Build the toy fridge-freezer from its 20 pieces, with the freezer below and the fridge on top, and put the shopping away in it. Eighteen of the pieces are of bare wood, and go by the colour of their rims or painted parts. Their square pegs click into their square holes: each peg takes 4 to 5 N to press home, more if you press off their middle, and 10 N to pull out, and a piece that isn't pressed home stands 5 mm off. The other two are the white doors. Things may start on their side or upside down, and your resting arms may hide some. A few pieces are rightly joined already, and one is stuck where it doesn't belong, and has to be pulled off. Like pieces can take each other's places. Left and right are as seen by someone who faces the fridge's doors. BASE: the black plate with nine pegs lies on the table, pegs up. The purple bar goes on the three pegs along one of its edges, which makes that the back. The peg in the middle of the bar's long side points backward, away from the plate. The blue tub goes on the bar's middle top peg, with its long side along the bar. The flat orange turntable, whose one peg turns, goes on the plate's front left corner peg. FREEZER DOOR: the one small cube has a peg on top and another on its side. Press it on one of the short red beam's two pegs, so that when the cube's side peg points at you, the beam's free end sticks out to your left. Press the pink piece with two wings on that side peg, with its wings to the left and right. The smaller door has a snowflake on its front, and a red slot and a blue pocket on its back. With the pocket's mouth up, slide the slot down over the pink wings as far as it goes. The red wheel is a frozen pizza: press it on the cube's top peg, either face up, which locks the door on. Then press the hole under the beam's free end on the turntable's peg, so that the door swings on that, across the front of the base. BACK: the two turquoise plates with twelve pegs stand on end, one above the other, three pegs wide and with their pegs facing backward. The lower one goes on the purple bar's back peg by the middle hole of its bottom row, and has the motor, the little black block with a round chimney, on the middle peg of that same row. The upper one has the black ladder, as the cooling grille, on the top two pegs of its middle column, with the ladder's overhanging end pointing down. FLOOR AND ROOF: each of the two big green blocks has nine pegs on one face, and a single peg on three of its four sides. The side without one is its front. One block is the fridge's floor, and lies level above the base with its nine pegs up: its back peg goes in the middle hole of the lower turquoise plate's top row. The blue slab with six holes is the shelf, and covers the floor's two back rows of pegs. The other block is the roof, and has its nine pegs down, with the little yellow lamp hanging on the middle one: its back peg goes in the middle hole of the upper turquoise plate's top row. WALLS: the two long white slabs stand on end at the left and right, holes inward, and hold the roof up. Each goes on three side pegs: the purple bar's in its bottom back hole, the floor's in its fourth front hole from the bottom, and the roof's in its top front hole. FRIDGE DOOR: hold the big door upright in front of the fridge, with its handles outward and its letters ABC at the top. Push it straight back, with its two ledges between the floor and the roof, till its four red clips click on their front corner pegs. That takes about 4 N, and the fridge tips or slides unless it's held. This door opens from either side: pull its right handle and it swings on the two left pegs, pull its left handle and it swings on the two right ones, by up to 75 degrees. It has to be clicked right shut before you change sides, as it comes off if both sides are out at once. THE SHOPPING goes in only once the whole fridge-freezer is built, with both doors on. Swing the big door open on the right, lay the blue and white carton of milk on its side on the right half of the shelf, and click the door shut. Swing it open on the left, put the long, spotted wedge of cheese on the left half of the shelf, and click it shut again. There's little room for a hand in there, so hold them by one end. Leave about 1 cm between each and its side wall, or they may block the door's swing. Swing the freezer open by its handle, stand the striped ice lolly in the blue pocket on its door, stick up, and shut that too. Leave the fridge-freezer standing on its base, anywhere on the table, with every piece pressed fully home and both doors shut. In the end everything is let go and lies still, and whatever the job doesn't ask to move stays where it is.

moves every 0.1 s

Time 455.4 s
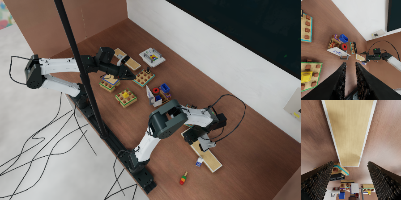C554 R554759378486597521417500444079 L478715444588547498541421454024

R500496502 L498507500
R501496501 L499507499
R501496501 L499507499
R501496501 L498507499
R501496501 L498507500
R501496501 L499507499
R501496501 L499507499
R501496501 L499507499
R501497501 L498507500
R501497501 L498507500
